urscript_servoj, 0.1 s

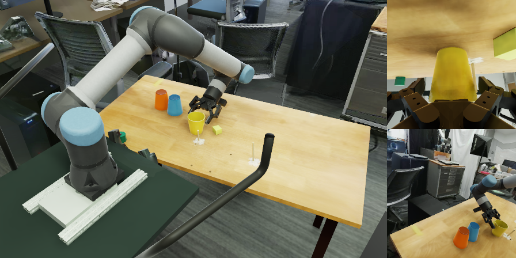R joints -192 -29 65 -67 -101 -7, 540 -30 59, -86 -1 -51, 1 -100 0, 85. Camera -427 -711 909, 64 47 -61, 59 -81 0
servoj([-3.3576, -0.5051, 1.1319, -1.1723, -1.7627, -0.1152])
rq_move(1)

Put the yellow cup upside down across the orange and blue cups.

servoj([-3.3662, -0.5135, 1.1823, -1.2154, -1.7631, -0.1169])
rq_move(120)
